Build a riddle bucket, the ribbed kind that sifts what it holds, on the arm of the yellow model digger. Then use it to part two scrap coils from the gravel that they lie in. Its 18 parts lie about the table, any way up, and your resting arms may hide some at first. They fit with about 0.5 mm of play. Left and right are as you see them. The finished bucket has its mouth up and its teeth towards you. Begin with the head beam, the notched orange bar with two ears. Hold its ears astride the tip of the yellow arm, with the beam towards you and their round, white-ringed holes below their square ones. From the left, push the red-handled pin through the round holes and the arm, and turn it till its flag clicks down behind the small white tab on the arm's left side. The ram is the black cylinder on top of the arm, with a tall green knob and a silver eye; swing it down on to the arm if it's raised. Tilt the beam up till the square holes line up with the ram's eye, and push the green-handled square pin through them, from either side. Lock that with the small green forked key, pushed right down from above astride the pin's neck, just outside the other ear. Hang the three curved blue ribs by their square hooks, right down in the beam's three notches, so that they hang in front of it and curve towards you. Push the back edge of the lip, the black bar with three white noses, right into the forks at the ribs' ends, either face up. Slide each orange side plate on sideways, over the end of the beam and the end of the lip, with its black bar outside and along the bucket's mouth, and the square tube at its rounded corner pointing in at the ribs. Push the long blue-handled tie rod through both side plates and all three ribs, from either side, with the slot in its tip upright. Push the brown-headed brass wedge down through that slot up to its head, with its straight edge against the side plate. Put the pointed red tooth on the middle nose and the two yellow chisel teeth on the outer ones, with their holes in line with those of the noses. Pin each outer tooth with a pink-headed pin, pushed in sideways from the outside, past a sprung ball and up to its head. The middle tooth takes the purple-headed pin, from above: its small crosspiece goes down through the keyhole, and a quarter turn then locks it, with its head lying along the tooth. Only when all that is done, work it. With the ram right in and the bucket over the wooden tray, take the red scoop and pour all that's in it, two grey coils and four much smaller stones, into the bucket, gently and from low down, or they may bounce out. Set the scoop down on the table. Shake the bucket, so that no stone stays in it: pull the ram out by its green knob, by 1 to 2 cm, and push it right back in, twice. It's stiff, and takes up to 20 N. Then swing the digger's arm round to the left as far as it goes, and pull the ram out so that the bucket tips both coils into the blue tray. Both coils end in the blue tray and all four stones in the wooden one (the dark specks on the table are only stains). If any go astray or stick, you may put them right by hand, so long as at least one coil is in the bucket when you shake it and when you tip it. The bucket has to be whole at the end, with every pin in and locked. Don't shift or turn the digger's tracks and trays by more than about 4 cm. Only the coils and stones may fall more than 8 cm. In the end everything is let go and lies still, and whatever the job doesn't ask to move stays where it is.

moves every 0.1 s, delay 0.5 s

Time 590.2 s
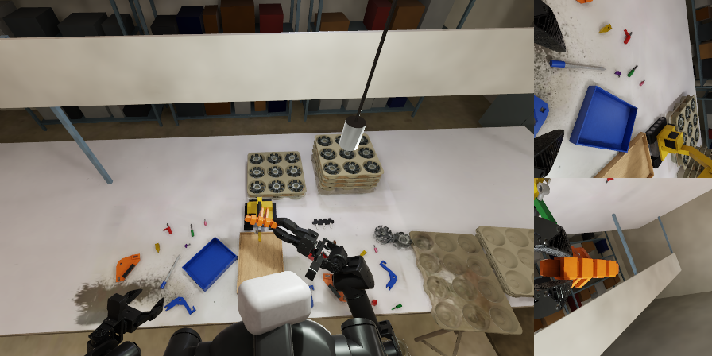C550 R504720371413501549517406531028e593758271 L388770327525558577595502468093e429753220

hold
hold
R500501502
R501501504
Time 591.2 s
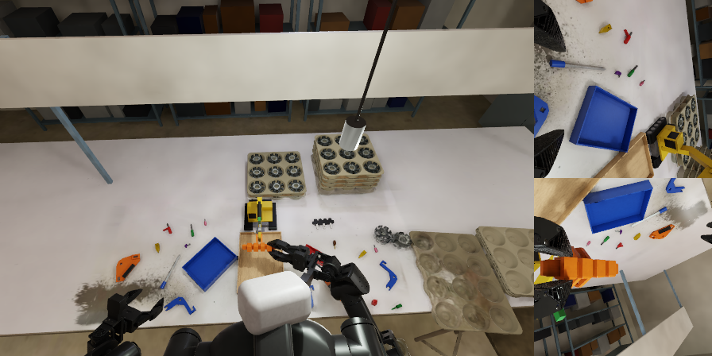C550 R501747365413523543497410543028e595758266 L388770327525558577595502468093e429753220

R500499502
hold
hold
hold
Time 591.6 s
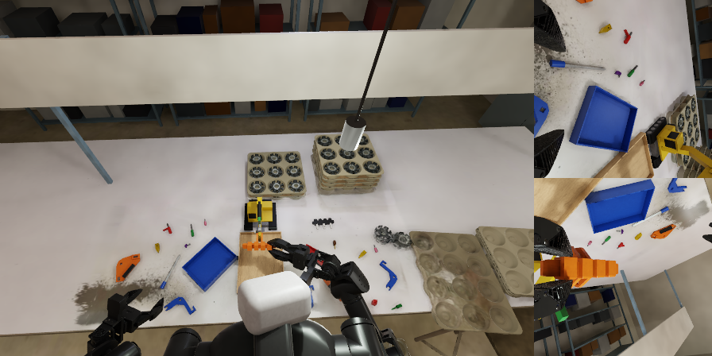C550 R501748366413523543497410543028e595758267 L388770327525558577595502468093e429753220

R500498500
hold
hold
hold
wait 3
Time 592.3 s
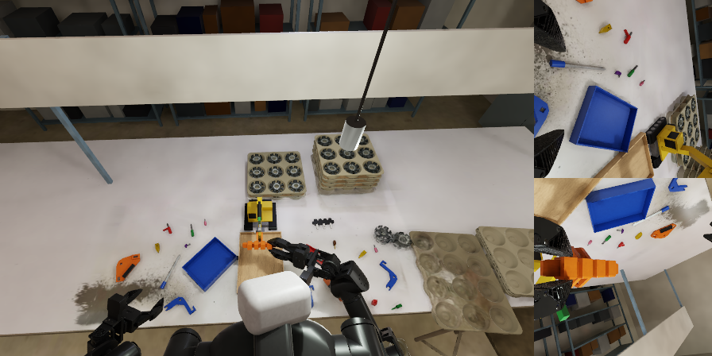C550 R501748367413523543498409542028e595758268 L388770327525558577595502468093e429753220

hold
R500501502
R500502503
R500502503
R499502503
R500502504
R500502504
R500501502
hold
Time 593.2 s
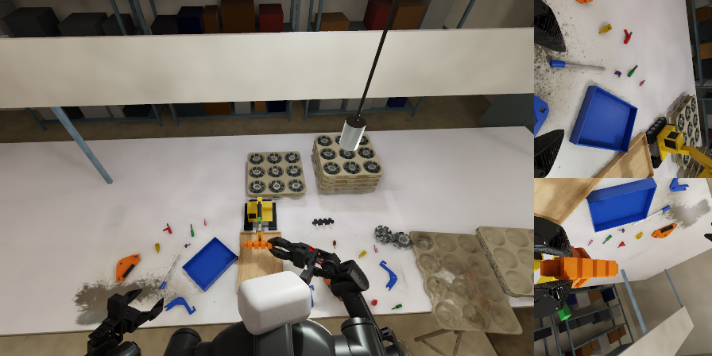C550 R501748368413523543497409542028e595758268 L388770327525558577595502468093e429753220

hold
hold
R500502503
R500503505
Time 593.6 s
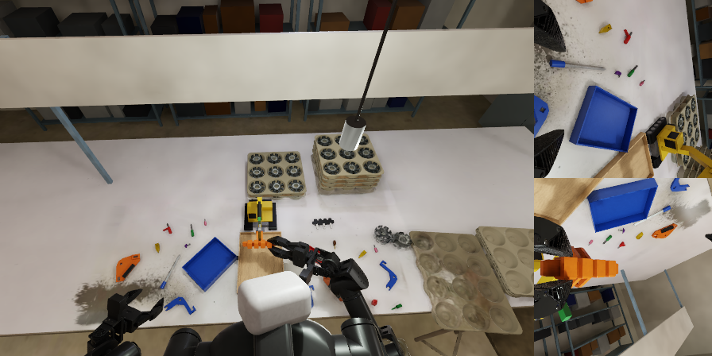C550 R501748369412523543497409542028e594758269 L388770327525558577595502468093e429753220

R500503506
R500502505
R500502505
R500502505
R500502505
R500502504
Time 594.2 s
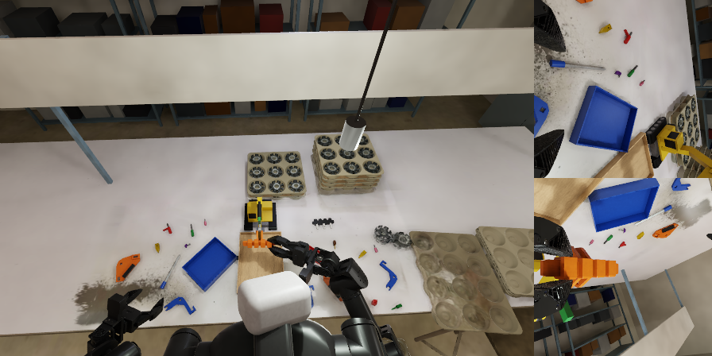C550 R501749370412523543497409542028e594758270 L388770327525558577595502468093e429753220

R500502504
R500501503
R500501503
R500502504
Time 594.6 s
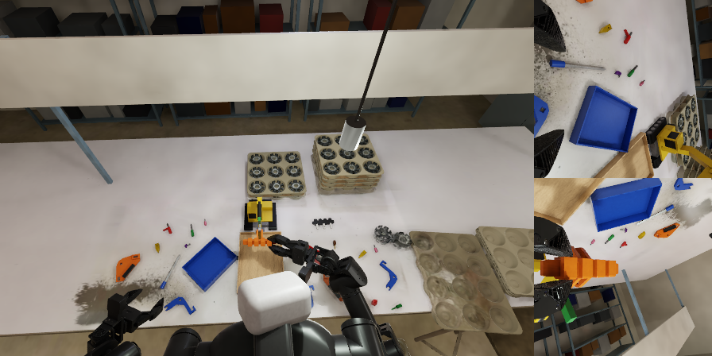C550 R501750372412523543497409542028e594758272 L388770327525558577595502468093e429753220

R500502504
R500502504
R500502504
R500501504
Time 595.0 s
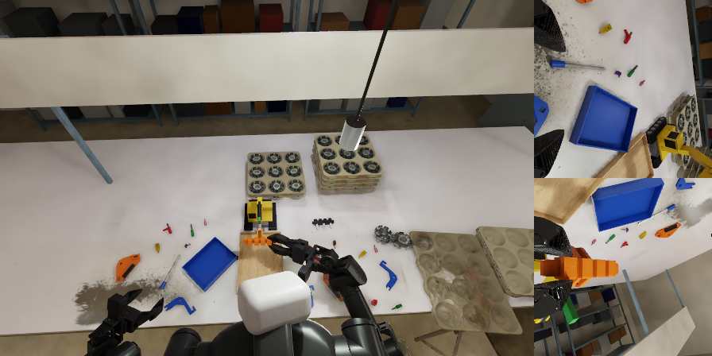C550 R501751373412523543497409542028e594758273 L388770327525558577595502468093e429753220

R500501502
hold
hold
hold
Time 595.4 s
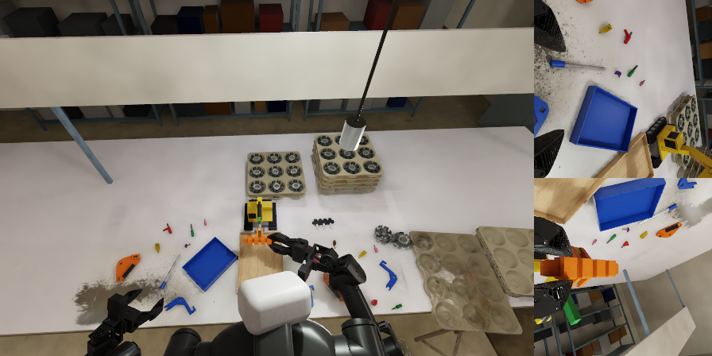C550 R501751374412522543497409542028e593758274 L388770327525558577595502468093e429753220

L499501502e500501501
L497503508502498500500e500502504
L494506518504497499500e499505508
L492510527505496498500e498508514
L489513535506494497500e497510519
L490515543508493497500e498511522
L490518549508492496500e498512526
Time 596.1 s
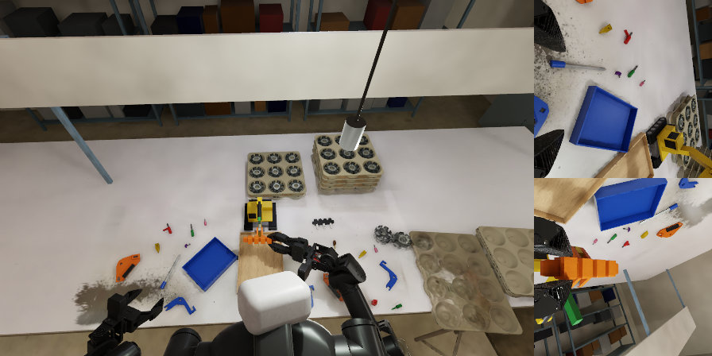C550 R501752375412522543497409542028e593758274 L388770328524558578595502469093e429753220

L491521553508491496500e497512529
L491522557508490496500e497512532
L494524560507490495500e497511535
L496524562506489495500e497510537
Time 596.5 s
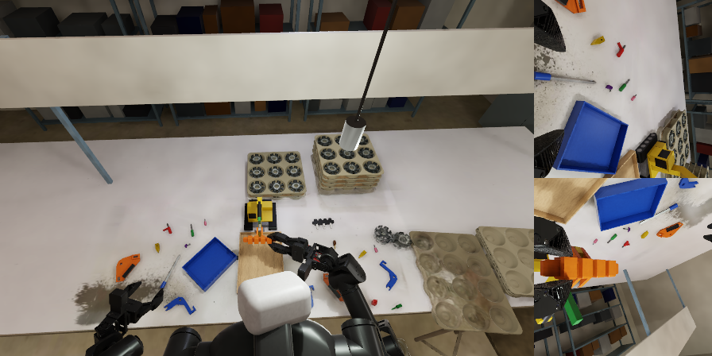C550 R501752375412522543497409542028e593758274 L383775339518551584597502477093e429756226

L499525562505488496500e497508538
L502526560503488496500e498506538
L504526556502488497500e498504539
L504524553501488498500e498502538
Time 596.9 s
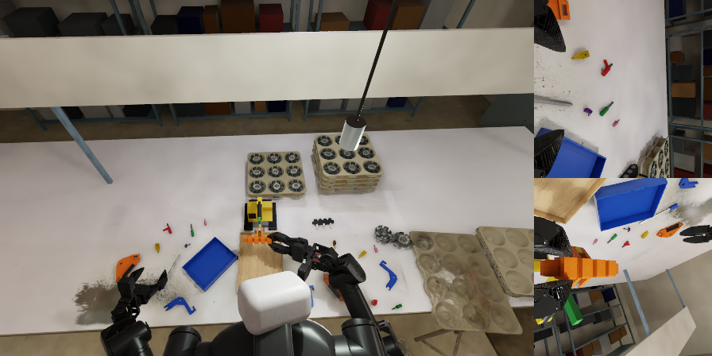C550 R501752375412522543497409542028e593758274 L377783360507541591600500493093e428761237

L505524548500488498500e498501537
L505522542499488499500e498499536
L504520536499489500500e499497533
L503518530498490501500e499496531
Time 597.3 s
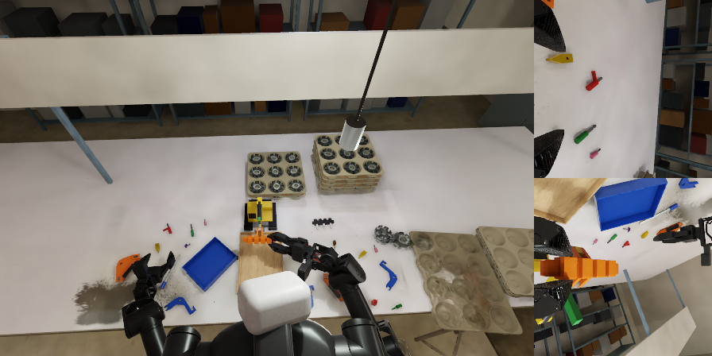C550 R501752375412522543497409542028e593758274 L373793383490535593599495512093e426764251

L501516524497490502500e499496528
L501512520497491502500e499495524
L500509515498492502500e499495521
L499506511498493502500e499496516
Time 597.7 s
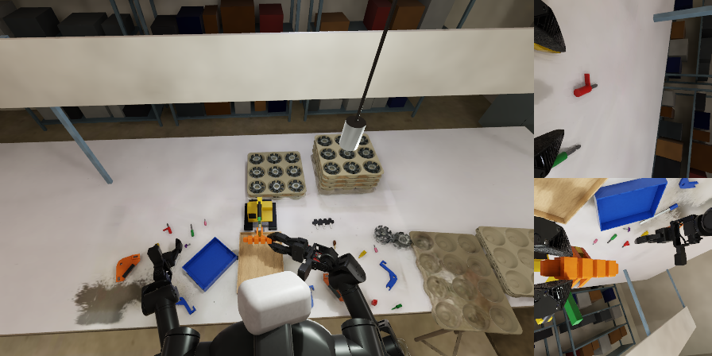C550 R501752375412522543497409542028e593758274 L373802401473535590595494531093e425764265

L500505507498495502500e499497512
L500501505e499498507
L500500502e500499503
hold
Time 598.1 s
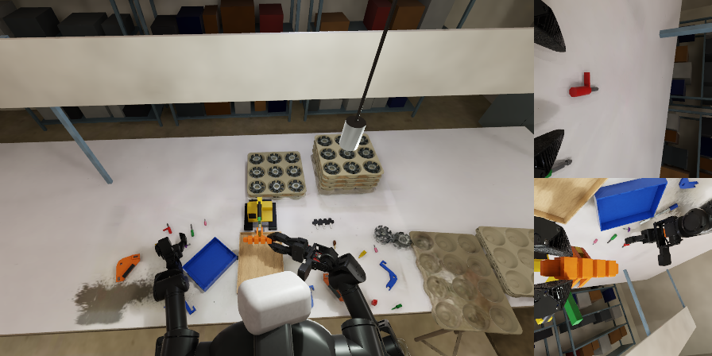C550 R501752375412522543497409542028e593758274 L372808409459538583589498545093e425762275

hold
hold
hold
L499501503500500500476
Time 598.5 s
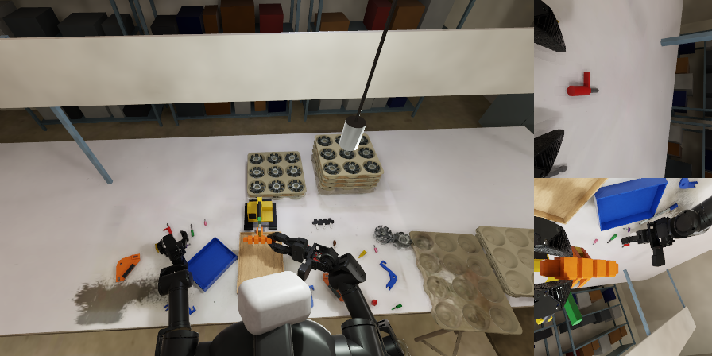C550 R501752375412522543497409542028e593758274 L372810411454539580587501550093e425761279

L498502505500500500476
L497503507500499500460
L497503507500499501466
L497504509500500501464e492493511
L497505510499500500477e490492512
L495504508499501501487
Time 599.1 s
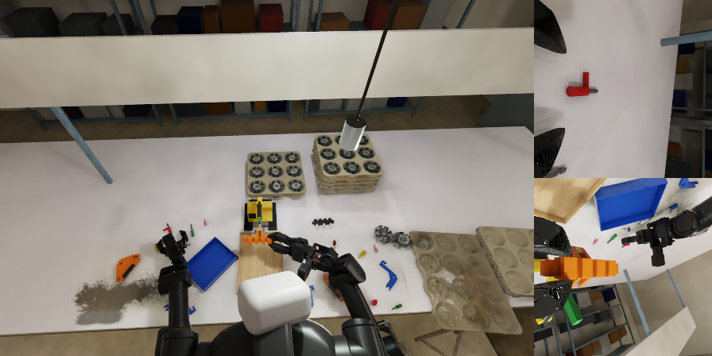C550 R501752375412522543497409542028e593758274 L371810412453539580586501550084e425761280

L497502507
L497504505
L498501504
hold
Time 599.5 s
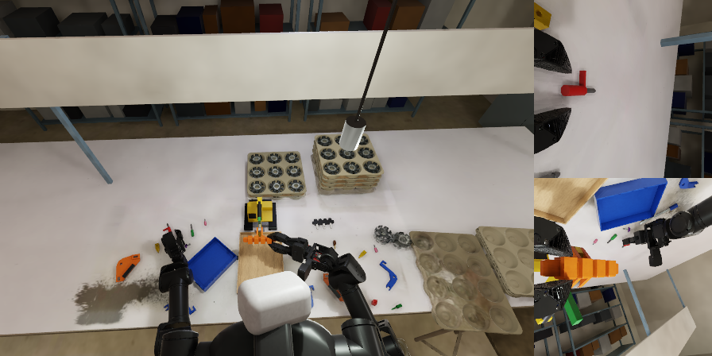C550 R501752375412522543497409542028e593758274 L369812415453538579586501551040e424759284

L500500500500500500470
L500501500500500500470
L500501500500500500478
L500501500500500500487
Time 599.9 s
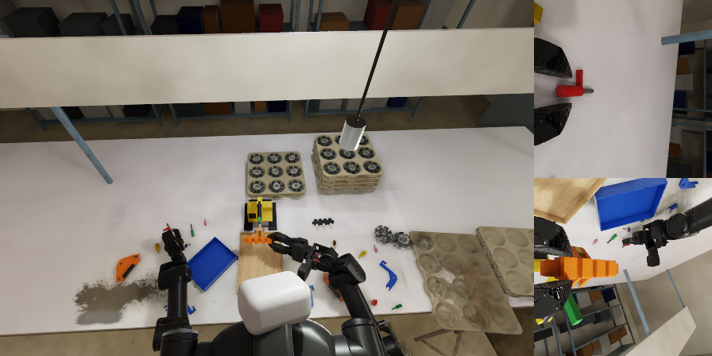C550 R501752375412522543497409542028e593758274 L368813417453538579586501551031e422757288

L501501500500500500487
L501500500500500500487
L501494500
L501489500
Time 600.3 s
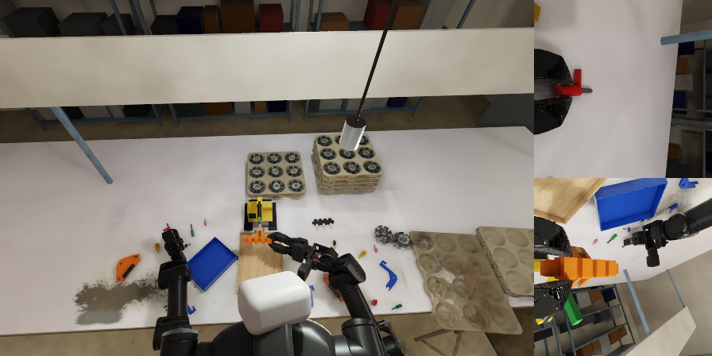C550 R501752375412522543497409542028e593758274 L368813418453538579586501551015e422757288

L499486499
L498486498e490499493
L498486499e489499493
L500485500
L501491500
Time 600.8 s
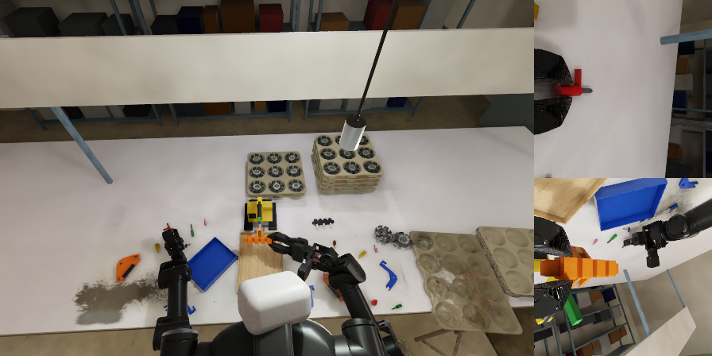C550 R501752375412522543497409542028e593758274 L368811418453538579586501551015e422757288

L500497499
L499502498
L499502498
hold
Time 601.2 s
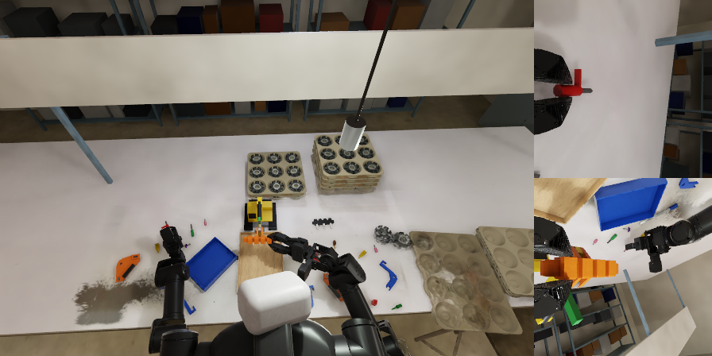C550 R501752375412522543497409542028e593758274 L368805418453538579586501551015e419757285

hold
L499493504500501502490e497498501
L500473516504504508490e493495506
L503443533509508515490e487489512
L510418545513513522490e481483517
L520399550516517529490e477478521
L534391546518520534490e473473521
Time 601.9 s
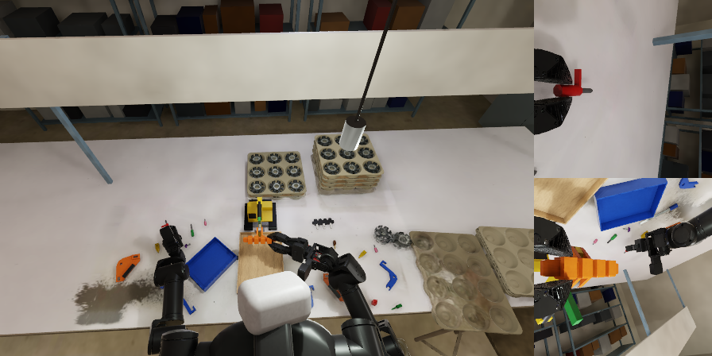C550 R501752375412522543497409542028e593758274 L368804418453538580586501550015e418757285

L548393537517523537490e471468520
L559405524515525539490e469465517
L564424510513526540490e469463514
L562450497509526540490e470462510
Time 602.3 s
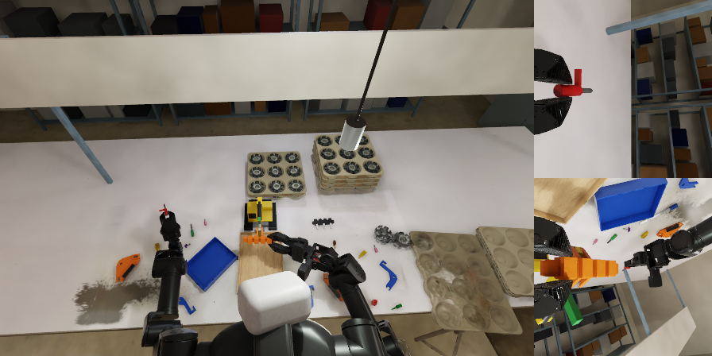C550 R501752375412522543497409542028e593758274 L370779431457515589590517540015e412752289

L553477486504524538490e472463505
L540498477501522534490e474466500
L527513472498519530490e478470497
L514522473496514525490e482475495
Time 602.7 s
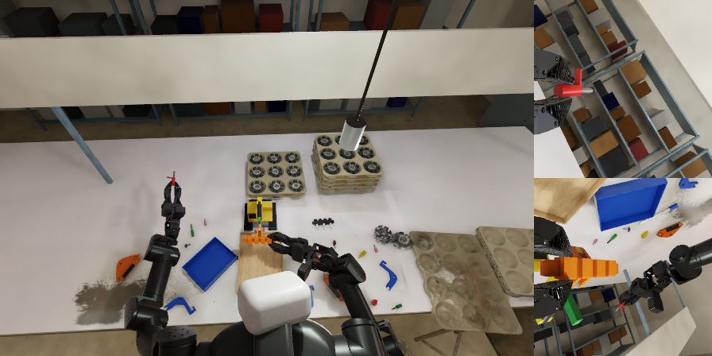C550 R501752375412522543497409542028e593758274 L390737444492478597580557519015e401740296

L505520477496510518490e487481495
L501514485497506511490e493489498
L499506494499503504490e498495500
hold
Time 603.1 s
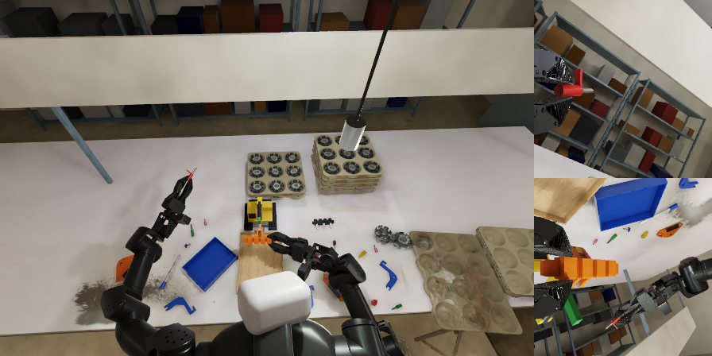C550 R501752375412522543497409542028e593758274 L411728438536481591546589501015e391726298

hold
hold
hold
hold
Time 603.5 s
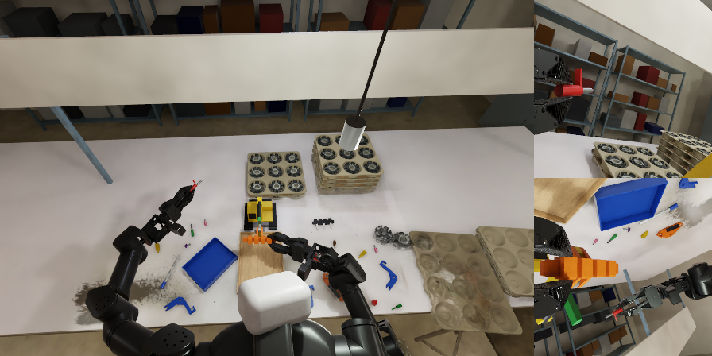C550 R501752375412522543497409542028e593758274 L414734431551494586525597492015e386720296

L517507493499504501490e500500500
L559523473496517502490e503501504
L604543441493532504490e506501509
L622557411489542504490e509502512
L575538438492527503490e506501508
L558535433492525502490e505500507
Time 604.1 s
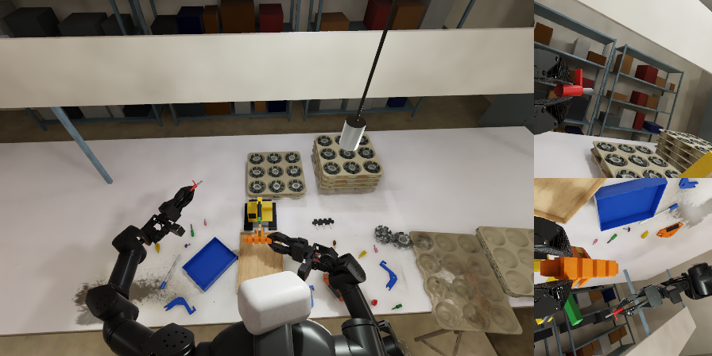C550 R501752375412522543497409542028e593758274 L415735430552495585524597491015e386719297

L555532418491528502490e504499507
L546532425491525502490e504501506
L517513468496510501490e502500503
L502503495
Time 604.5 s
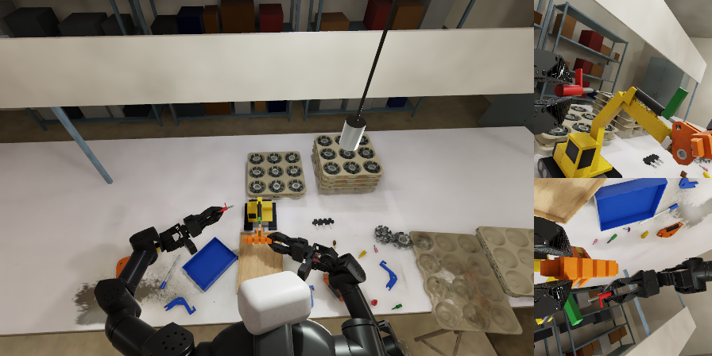C550 R501752375412522543497409542028e593758274 L452750407582504557514595474015e388720299

hold
hold
hold
L501500500
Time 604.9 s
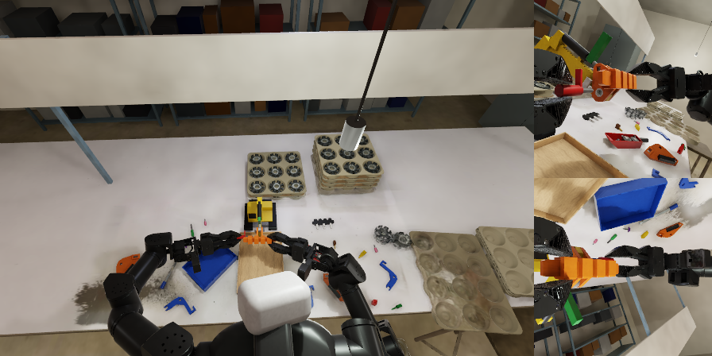C550 R501752375412522543497409542028e593758274 L471761381596510527502592461015e390720302

L504500500
L505500500
L504500500
L504500500
L505500500
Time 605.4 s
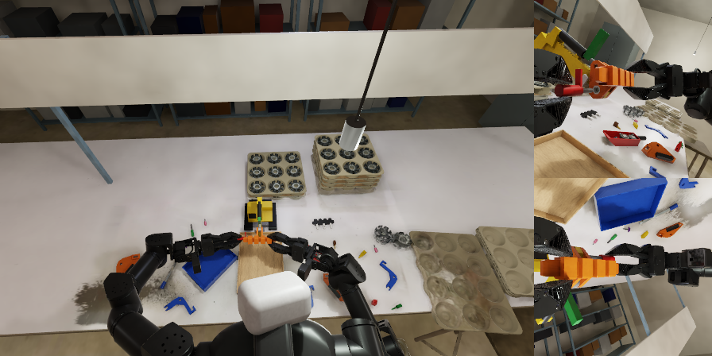C550 R501752375412522543497409542028e593758274 L472761381596510527501592461015e390720302

L505500500
L505500500
L505500500
L505500499
